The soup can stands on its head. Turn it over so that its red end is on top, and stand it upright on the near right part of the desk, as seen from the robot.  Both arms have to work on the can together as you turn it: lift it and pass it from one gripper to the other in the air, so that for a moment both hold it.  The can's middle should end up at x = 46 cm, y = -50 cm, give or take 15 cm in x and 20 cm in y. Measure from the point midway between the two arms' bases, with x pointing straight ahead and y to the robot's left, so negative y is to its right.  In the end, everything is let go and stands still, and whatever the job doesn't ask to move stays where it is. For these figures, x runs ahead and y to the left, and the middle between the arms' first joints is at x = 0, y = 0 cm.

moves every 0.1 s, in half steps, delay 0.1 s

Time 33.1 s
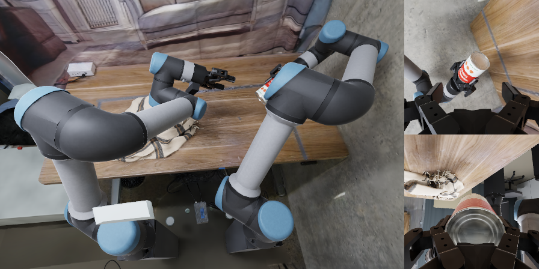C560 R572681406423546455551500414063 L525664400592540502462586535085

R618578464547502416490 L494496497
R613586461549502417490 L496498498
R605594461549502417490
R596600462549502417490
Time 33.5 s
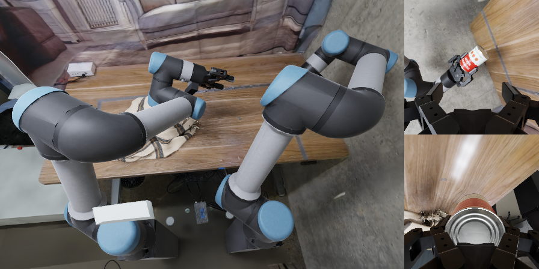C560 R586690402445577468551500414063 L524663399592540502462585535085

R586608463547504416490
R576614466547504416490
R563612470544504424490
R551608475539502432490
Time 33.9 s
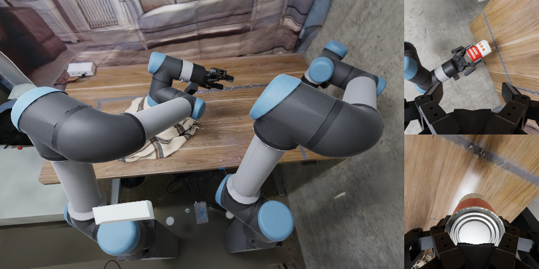C560 R596704398475596486551500414063 L524663399592540502462585535085

R536602480529502451490
R526598485517502468490
R517586488510502481490
R513576491505502490490
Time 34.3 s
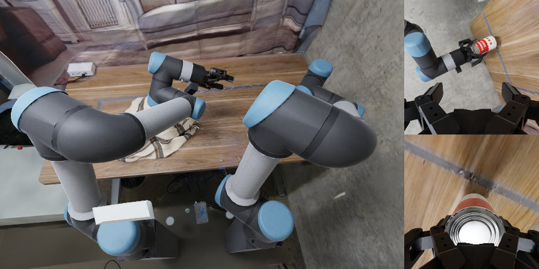C560 R601716396498600499550500414063 L524663399592540502462585535085

R509560495
R506548497
R504536498
R504528498
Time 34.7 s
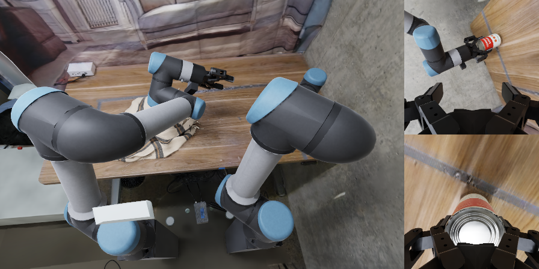C560 R602723395501600501550501413063 L524663399592540502462585535085

R504520498
R504514498
R504510498
R504508498
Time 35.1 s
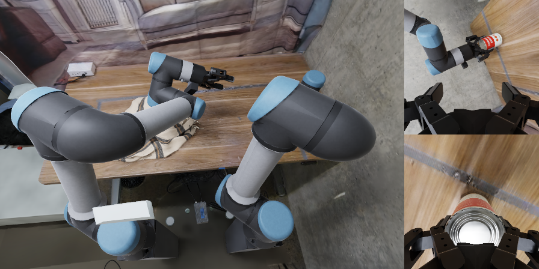C560 R602725395501600501550501413063 L524663399592540502462585535085

R504506498
R502504498
hold
hold
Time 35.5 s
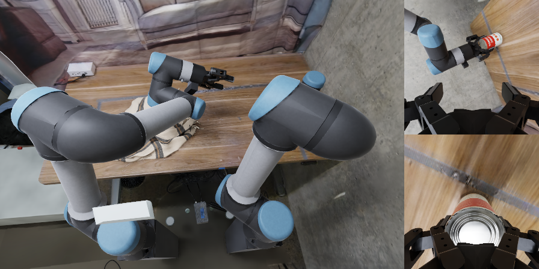C560 R602726395501600501550500413063 L524663399592540502462585535085

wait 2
R500500500
R500502500
R500504500
R500504500
R500506500
R500506500
R500508500
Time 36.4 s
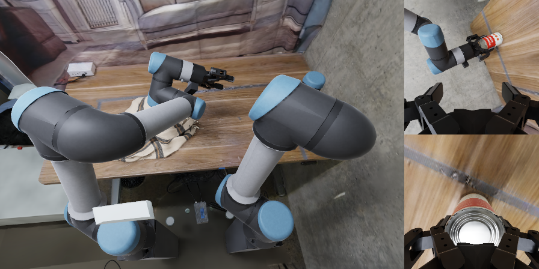C560 R602727395501600501549500413063 L524663399592540502462585535085

R500508500
R498510500
R500500500
hold
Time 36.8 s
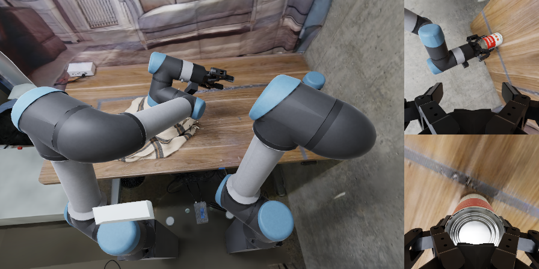C560 R603727395501600501549501413063 L524663399592540502462585535085

R498498498
R500496500
R500494500
R500496500
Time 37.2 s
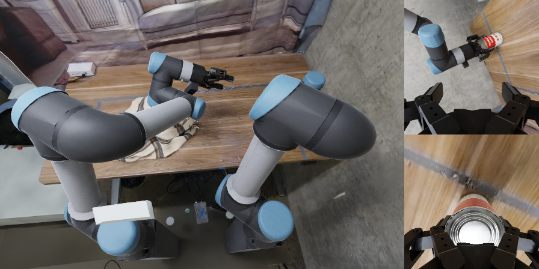C560 R603727395501600501549500413063 L524663399592540502462585535085

R500496502
R500496502
R502496502502500498522
R502494502502500498522
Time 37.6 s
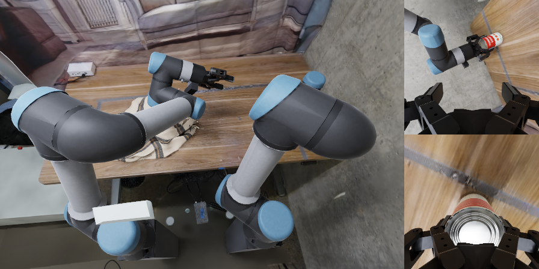C560 R603727395501600501549500413063 L524663399592540502462585535085

R502492502502500498522
R500490502500500500522
R500468500500500500518
R498446500
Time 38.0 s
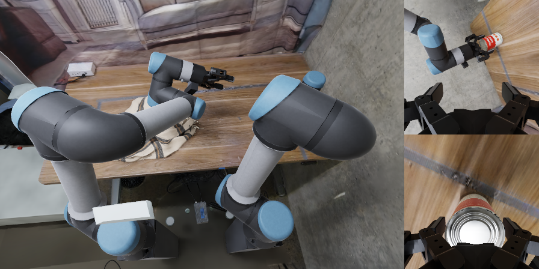C560 R603726395501600501549500413084 L524663399592540502462585535085

R498414498
R498388498
R498380498
R498378498
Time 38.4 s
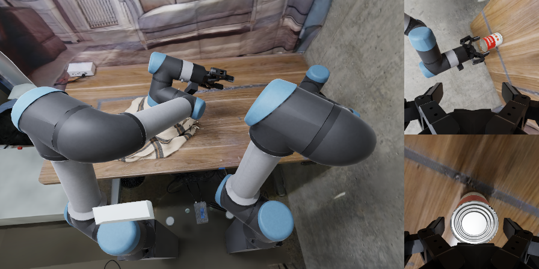C560 R603717395501600501549500413085 L524663399592540502462585535085

R498398498
R498416498
R498444500
R498464500
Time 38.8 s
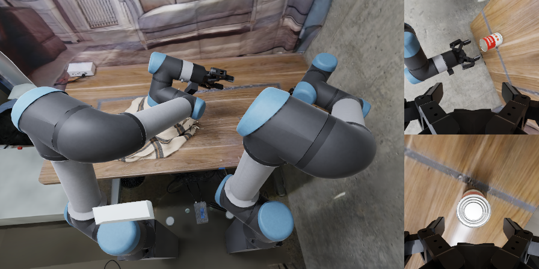C560 R603705395501600501549500413085 L524663399592540502462585535085

R500480500
R500490500
R500494500
hold
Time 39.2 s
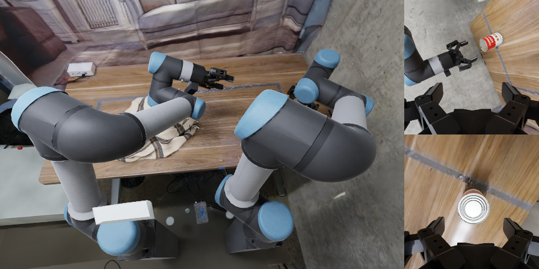C560 R602702395501600501549500413085 L524663399592540502462585535085

hold
hold
hold
hold
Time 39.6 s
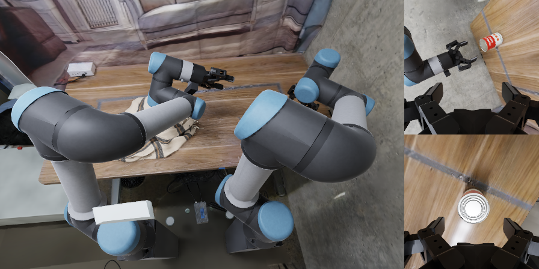C560 R602701395501600501549500413085 L524663399592540502462585535085

hold
hold
hold
hold
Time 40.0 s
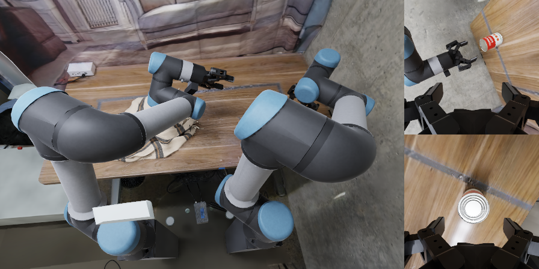C560 R602701395501600501549500413085 L524663399592540502462585535085

hold
hold
hold
hold
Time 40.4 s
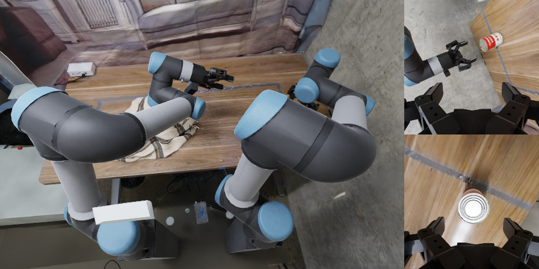C560 R602701395501600501549500413085 L524663399592540502462585535085

hold
hold
hold
hold
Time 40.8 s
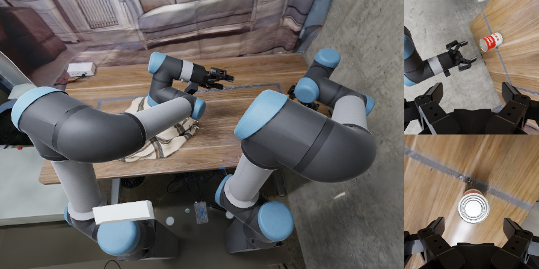C560 R603701395501600501549500413085 L524663399592540502462585535085

done
